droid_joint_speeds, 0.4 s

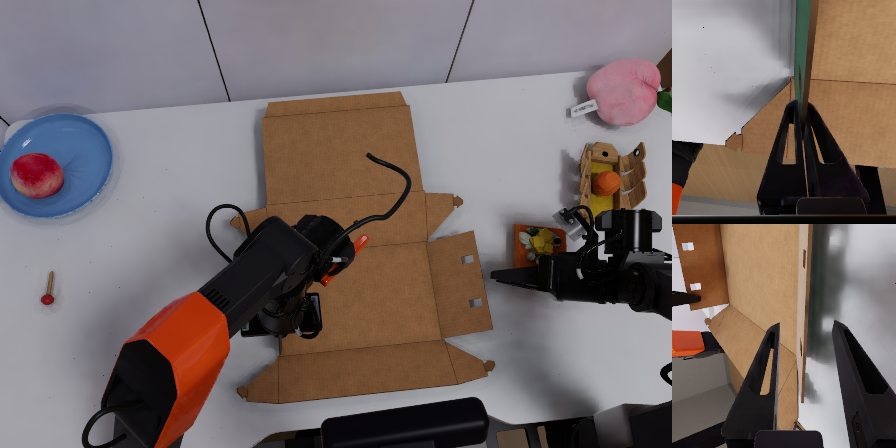R joints -9 94 -35 10 59 11, 253 -222 61, 28 81 -51, -2 -53 -85, 31. L joints -48 118 -101 81 1 -46, 206 115 73, -15 12 -98, -1 -99 -11, 3. Camera 74 50 870, 34 -4 -94, -11 -99 0

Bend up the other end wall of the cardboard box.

[0.22, 0.00, 0.20, -0.52, -0.12, 0.38, 0.67, 0.00, 0.00, 0.00, 0.00, 0.00, 0.00, 1.00]
